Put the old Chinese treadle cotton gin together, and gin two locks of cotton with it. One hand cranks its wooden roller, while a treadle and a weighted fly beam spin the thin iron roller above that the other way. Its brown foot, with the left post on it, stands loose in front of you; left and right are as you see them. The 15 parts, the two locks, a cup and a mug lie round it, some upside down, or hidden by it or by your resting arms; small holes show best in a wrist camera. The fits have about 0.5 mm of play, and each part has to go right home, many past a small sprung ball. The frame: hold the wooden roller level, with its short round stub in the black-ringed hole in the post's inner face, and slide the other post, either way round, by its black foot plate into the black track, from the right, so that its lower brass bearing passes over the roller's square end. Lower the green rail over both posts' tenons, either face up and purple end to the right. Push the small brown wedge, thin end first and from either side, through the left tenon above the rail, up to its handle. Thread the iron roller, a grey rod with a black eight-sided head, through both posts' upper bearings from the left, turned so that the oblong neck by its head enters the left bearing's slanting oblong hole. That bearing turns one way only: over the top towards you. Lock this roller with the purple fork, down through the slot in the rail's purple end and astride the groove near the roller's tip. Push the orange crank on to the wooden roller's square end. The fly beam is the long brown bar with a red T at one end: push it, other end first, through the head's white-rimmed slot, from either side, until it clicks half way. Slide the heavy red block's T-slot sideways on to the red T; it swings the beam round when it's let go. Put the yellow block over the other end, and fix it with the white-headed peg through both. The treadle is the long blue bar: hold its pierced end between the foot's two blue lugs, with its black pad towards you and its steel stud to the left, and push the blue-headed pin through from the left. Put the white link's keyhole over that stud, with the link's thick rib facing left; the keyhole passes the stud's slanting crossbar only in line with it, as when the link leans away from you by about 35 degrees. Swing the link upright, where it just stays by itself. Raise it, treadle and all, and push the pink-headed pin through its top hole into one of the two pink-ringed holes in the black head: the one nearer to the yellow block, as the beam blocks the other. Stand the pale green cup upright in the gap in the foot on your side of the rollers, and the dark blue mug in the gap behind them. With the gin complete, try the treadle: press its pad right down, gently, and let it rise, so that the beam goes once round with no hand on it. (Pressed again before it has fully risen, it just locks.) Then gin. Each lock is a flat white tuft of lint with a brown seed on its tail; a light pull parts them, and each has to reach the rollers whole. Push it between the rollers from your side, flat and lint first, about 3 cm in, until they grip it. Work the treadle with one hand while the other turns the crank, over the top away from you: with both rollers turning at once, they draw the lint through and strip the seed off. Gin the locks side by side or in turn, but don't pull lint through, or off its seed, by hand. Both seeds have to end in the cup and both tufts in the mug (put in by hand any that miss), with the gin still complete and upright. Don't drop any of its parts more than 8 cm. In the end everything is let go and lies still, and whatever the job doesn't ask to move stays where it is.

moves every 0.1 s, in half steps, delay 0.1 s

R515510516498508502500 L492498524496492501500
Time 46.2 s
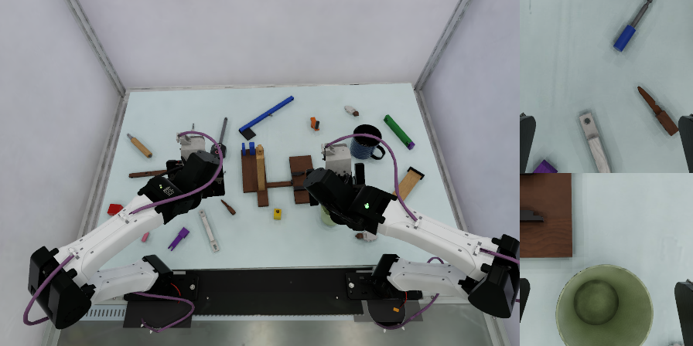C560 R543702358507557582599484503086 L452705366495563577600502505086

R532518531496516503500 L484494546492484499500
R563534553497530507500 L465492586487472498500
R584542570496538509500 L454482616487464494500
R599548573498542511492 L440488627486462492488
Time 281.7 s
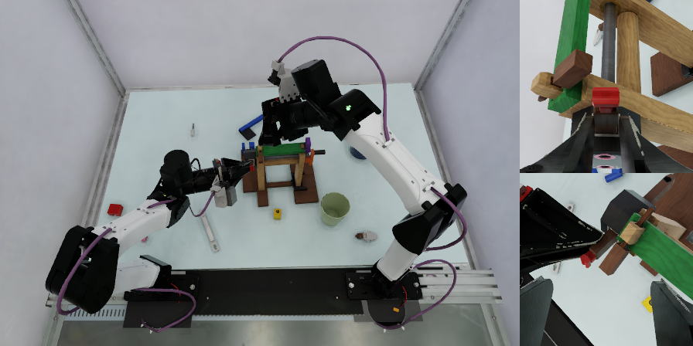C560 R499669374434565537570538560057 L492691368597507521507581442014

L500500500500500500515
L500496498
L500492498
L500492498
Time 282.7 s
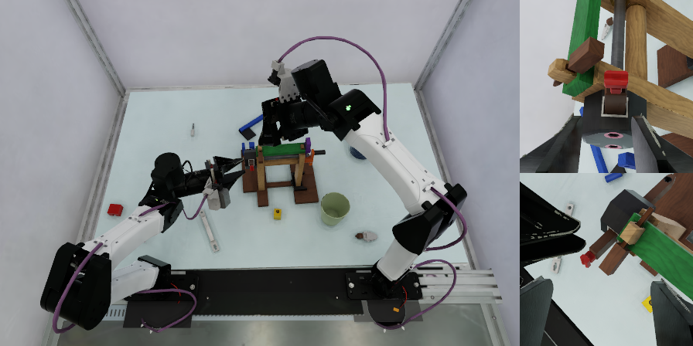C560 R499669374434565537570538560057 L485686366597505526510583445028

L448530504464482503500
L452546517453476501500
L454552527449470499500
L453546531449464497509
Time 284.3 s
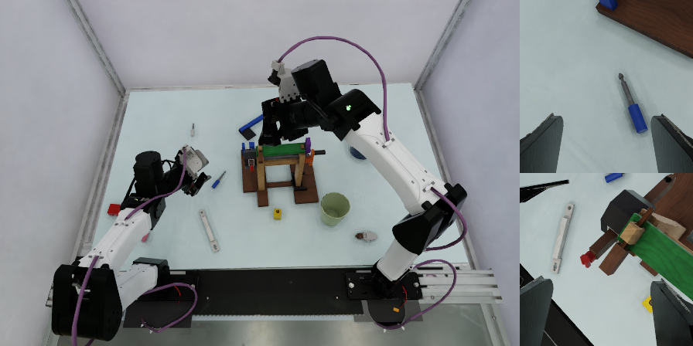C560 R499669374434565537570538560057 L455709380563535569563528428053

L438512530473448489500
L438512526473448489505
L438512526475448488500
L437510524477446488500
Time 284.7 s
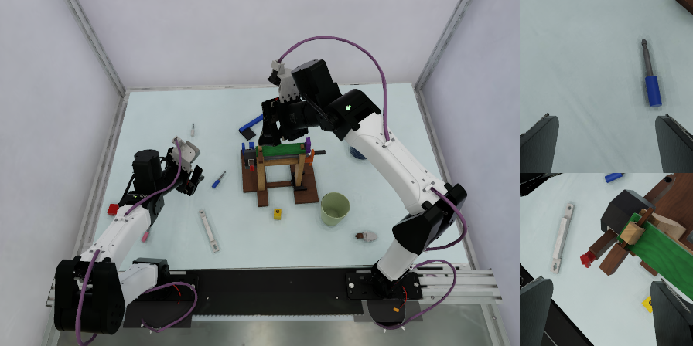C560 R499669374434565537570538560057 L445715382546546576581514443060

L437510522479446488500
L437508520480444490500
L434506518482444489500
L436504518484442491500
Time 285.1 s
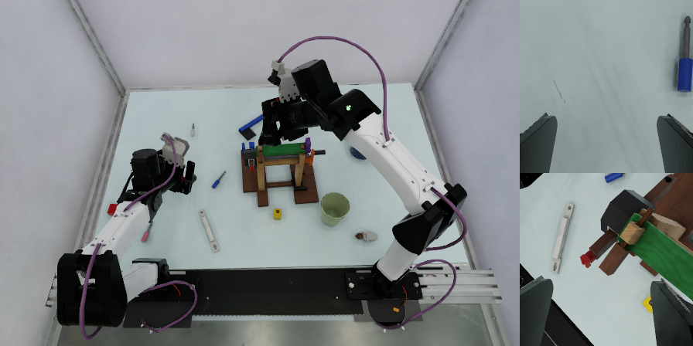C560 R499669374434565537570538560057 L437720383531553579592505461060

L434506514484442491500
L433506512486442492500
L431504511488440492500
L430502509491440494500
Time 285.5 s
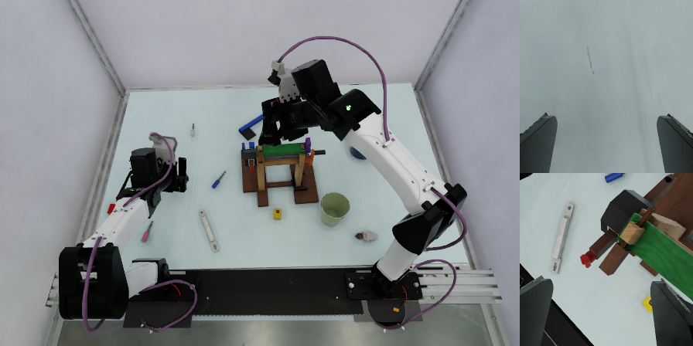C560 R499669374434565537570538560057 L427725382510562578599498489060

L430500509491438494500
L430500507493438495500
L430498505493438497500
L429498501496438499500
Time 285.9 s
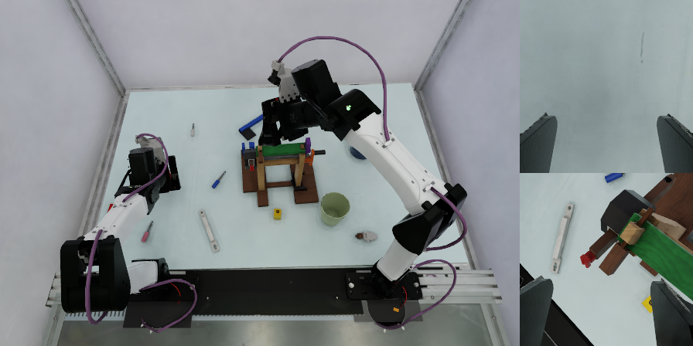C560 R499669374434565537570538560057 L417728380491568573599496516060

L427498499496436501500
L426496497498436502500
L426496495498436502500
L426492493501436504500
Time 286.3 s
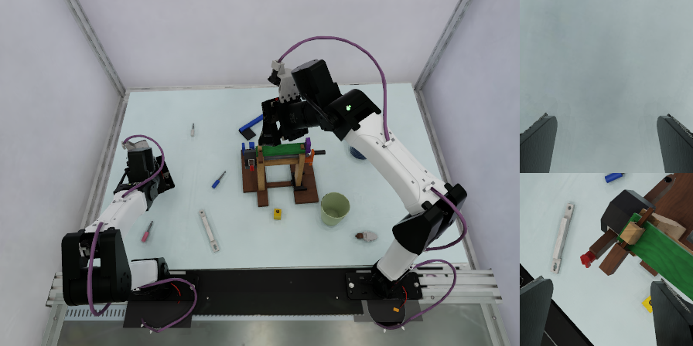C560 R499669374434565537570538560057 L409731378474571566592497539060

L425492492503434506500
L427490489504436509500
L426490485504436511500
L442484493504452509500
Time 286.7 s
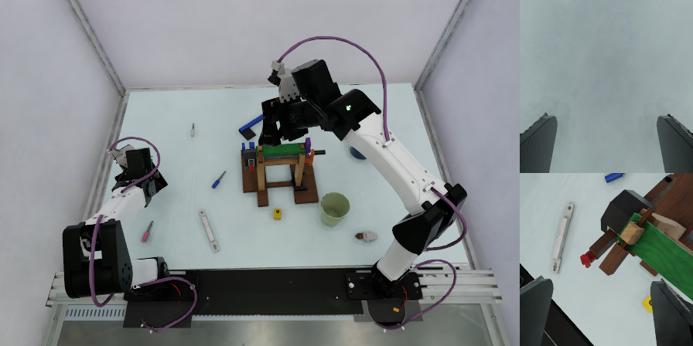C560 R499669374434565537570538560057 L399733373455571553576500565060

L457480500506466509500
L473478507505480507500
L479480510505486507500
L483482509503490506500
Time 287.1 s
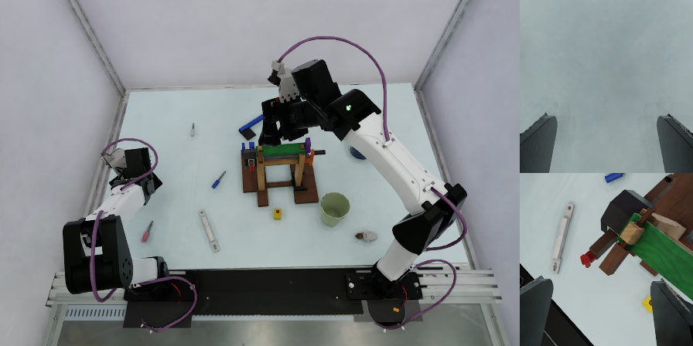C560 R499669374434565537570538560057 L396733372448570548568500573060

L484482511503492506500
L488484510503494506500
L491490506
L496498499
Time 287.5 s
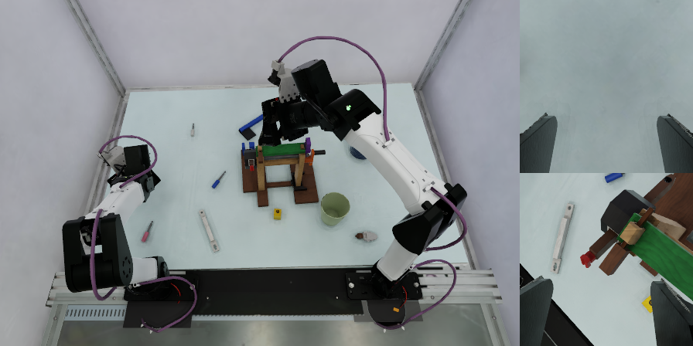C560 R499669374434565537570538560057 L394730373445568548565500576060

hold
hold
hold
L484502491500486502500
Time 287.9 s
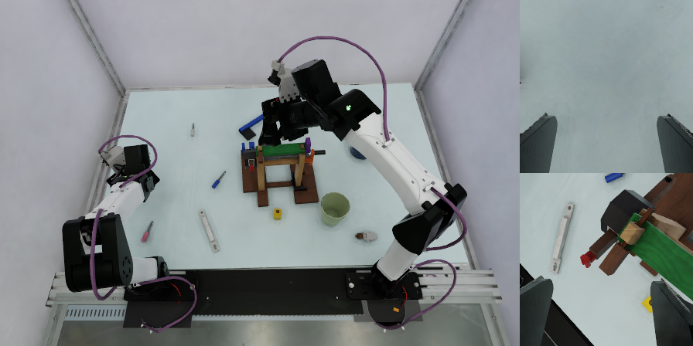C560 R499669374434565537570538560057 L394730373444568547565501576060

L466504482501470506500
L450504473502456510500
L443500468504448511500
L443494466507446515500
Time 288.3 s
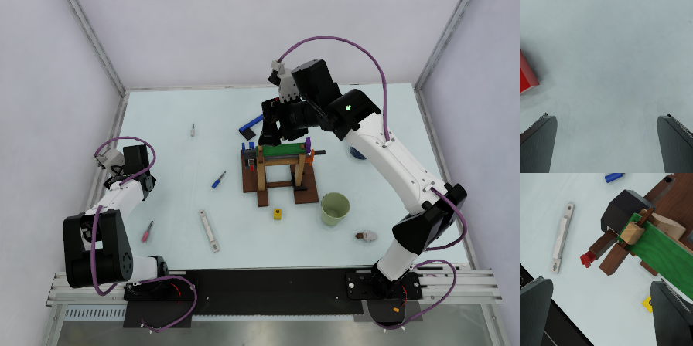C560 R499669374434565537570538560057 L389731370437567539555503584060

L442490464510444519500
L442488462510446523500
L442486460509446525500
L448484463508452523500
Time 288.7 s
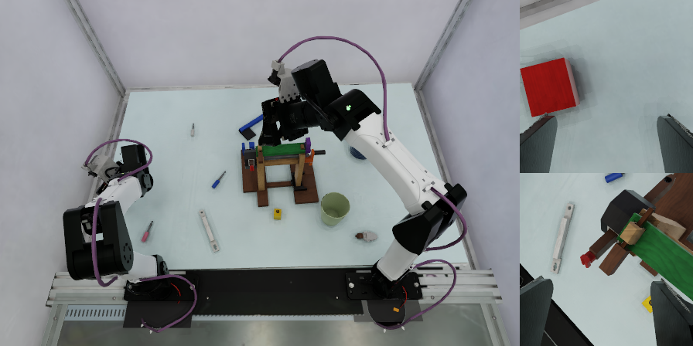C560 R499669374434565537570538560057 L380730365422559522529503596060

L455484468508460521500
L466486472506468519500
L473488475505476515500
L482492481502484512500
